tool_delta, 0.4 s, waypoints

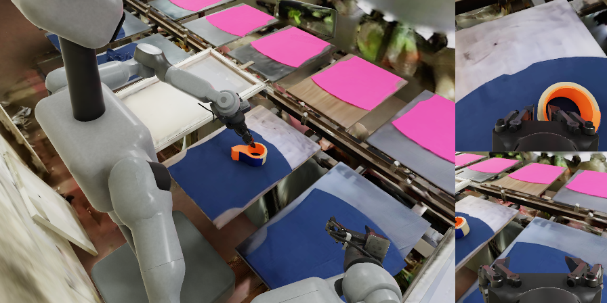R 345 749 398, 25 58 78, 95 2 -32, 89. L 117 949 874, 43 89 13, 31 -1 -95, 25. Camera 997, 0 75 66, 100 -1 0

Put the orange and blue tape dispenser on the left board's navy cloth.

L501498500501500500475
